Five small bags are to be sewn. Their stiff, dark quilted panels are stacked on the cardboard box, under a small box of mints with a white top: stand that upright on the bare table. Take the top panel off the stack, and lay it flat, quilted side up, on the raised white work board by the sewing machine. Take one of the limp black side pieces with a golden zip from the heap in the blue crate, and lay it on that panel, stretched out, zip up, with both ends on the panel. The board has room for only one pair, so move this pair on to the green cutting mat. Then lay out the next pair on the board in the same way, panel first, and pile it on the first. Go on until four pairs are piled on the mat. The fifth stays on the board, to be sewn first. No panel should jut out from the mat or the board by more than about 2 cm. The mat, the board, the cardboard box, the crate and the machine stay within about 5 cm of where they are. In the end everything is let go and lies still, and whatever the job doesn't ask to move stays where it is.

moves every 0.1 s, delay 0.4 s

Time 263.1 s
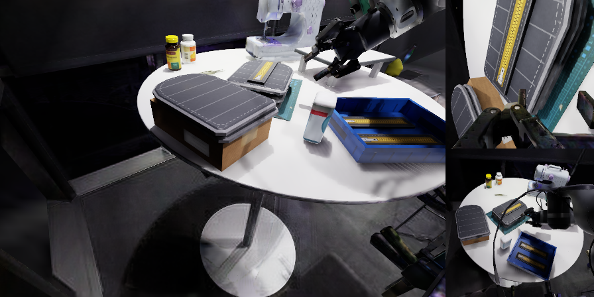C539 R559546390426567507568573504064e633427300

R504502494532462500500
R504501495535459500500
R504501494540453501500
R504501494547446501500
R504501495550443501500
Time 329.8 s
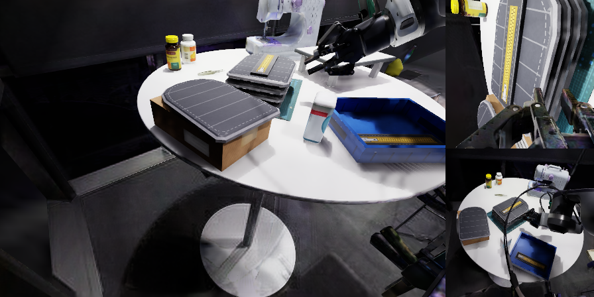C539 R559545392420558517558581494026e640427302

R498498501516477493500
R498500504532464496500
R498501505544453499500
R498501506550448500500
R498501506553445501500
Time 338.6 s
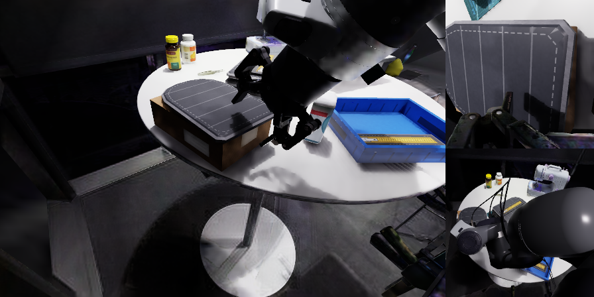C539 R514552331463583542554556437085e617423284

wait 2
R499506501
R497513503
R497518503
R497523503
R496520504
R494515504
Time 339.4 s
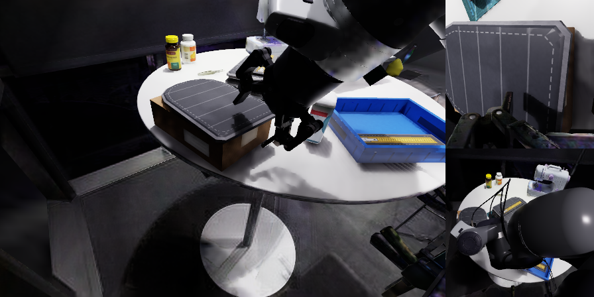C539 R515552330464583542554556437085e617423284

R491510505
R490506505
R490505506
R491506505
R496506500
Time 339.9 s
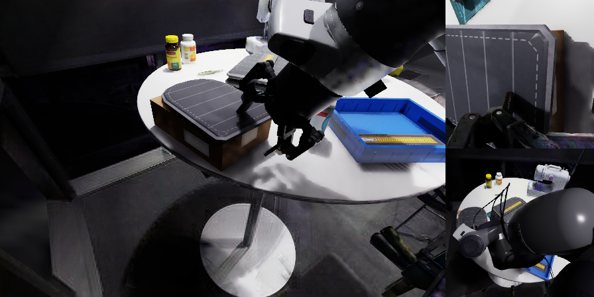C539 R516556330464584541554555436085e616425286

R503506495
R509505491
R514505487
R514505487
R517504485
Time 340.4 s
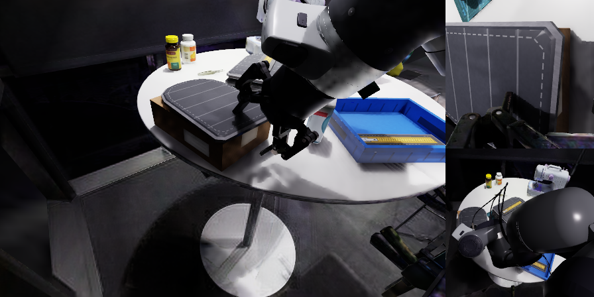C539 R515557330464583542554556437085e616425287

R520504484
R521504483
R519504485
R517504486
R513503489
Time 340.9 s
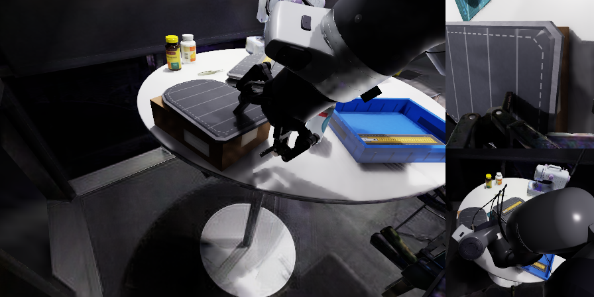C539 R515557330463582543554557438085e616425286

R509502491
R506501493
R505500494
R505500494
R505500494
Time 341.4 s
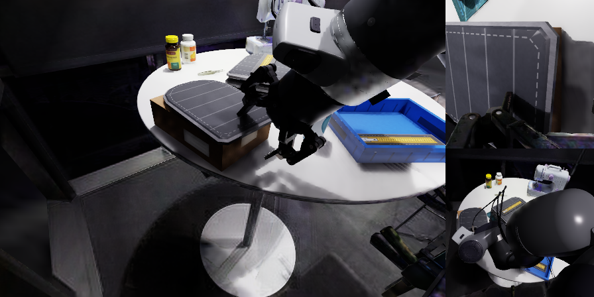C539 R516557328463582543554557438085e616424285

R505500494
R505500494
R505500494
R505501494
R505501494
R504501496
R503501497
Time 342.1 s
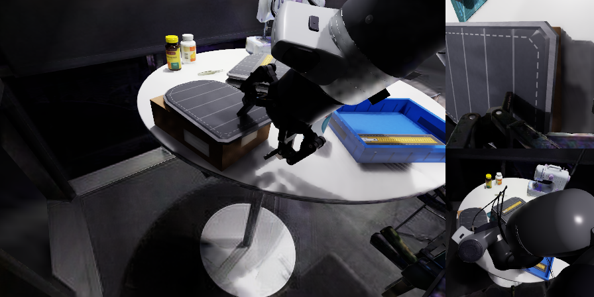C539 R516557328463583543553556437085e616424285

R502501498
R502501499
hold
hold
hold
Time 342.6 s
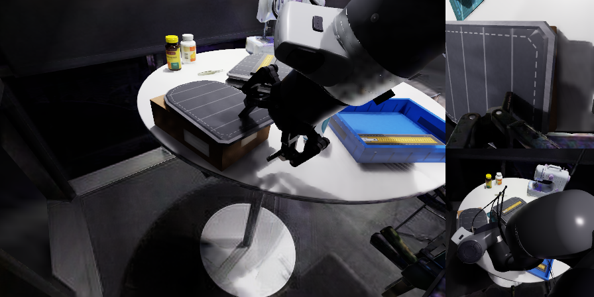C539 R517557327464583543554556437085e617424284

hold
R500494501
R500487501
R500484501503500503500
R499481503507500505500
R498481504513500510500
R497482505517501515500
R495482505520502518500
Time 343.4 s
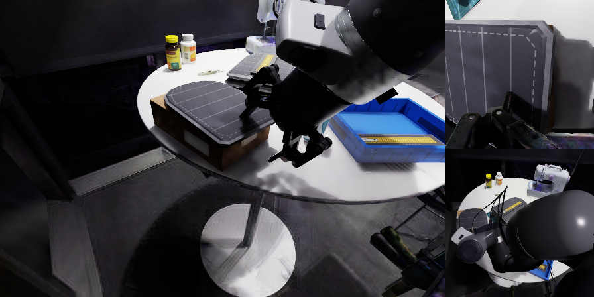C539 R518556326464584541555555437085e617423283

R492481505522503521500
R489479503522502522500
R488478502523501523500
R488477501522501523500
R488477500521500523500
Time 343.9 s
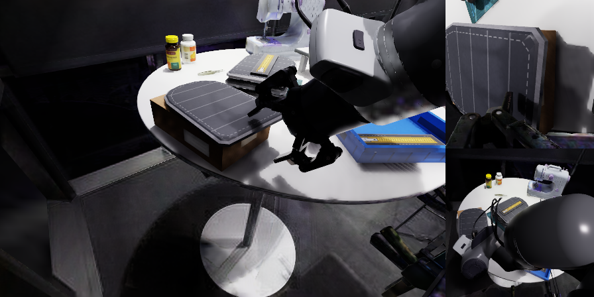C539 R520555326456573552550568446085e618422280

R485481500517499520465
R482486501512498517465
R480489501507498513469
R480490502503498511479
R480490501502498509489
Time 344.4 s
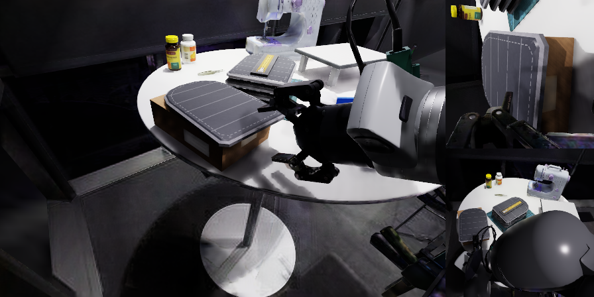C539 R522553326445546570533588467084e616422277

R481489500501498508500
R481488500501498508500
R481488500501498508500
R483491500501498507500
R487495500500499504500
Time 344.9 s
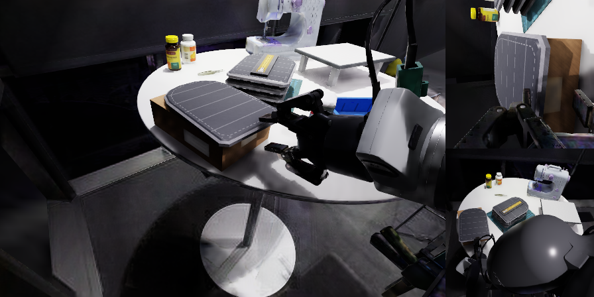C539 R522552327442538573527593474050e613423278

R492499500
R496501501
hold
hold
hold
